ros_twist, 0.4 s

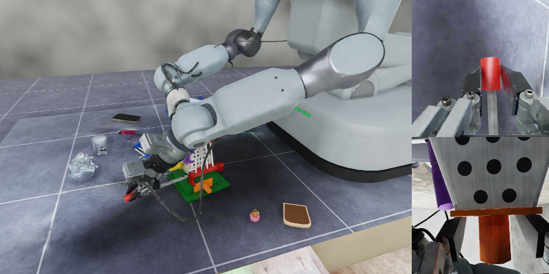R 435 87 194, -17 88 -43, -98 -20 -2, 56. L 669 159 98, 56 -27 -78, 19 -88 43, 21. Camera 642 747 584, -28 -83 -48, -95 31 0

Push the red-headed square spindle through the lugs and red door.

right_twist: {linear: {x: 0.000, y: 0.000, z: 0.000}, angular: {x: 0.00, y: 0.00, z: 0.00}}
right_gripper: {position: 0.014}
left_twist: {linear: {x: -0.028, y: -0.006, z: 0.002}, angular: {x: 0.00, y: 0.00, z: 0.00}}
left_gripper: {position: 0.000}
